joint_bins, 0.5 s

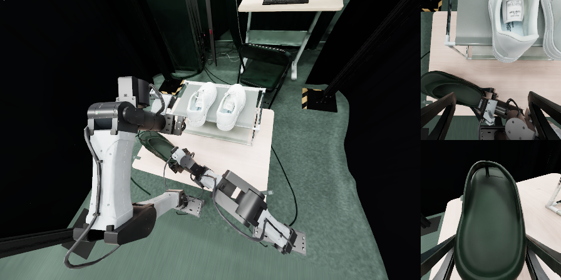R joints 69 133 74 43 -5 6, 204 344 69, 26 93 -27, 94 -31 -13, 85. L joints 13 76 99 -84 6 10, 274 277 316, 50 1 -87, 3 -100 0, 98. Camera 59 3 717, 40 23 -89, 27 -95 -13

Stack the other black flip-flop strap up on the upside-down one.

128 130 128 130 128 128 116 128 128 128 128 128 128 255
